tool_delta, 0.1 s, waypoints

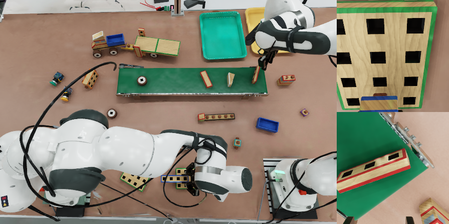R 434 848 509, 22 95 -21, 69 0 73, 48. L 35 962 -5, -52 86 0, 0 0 -100, 31. Camera 1024, -4 95 31, 100 4 0

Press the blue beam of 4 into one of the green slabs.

R499500499500500499499 L510499506501502501469
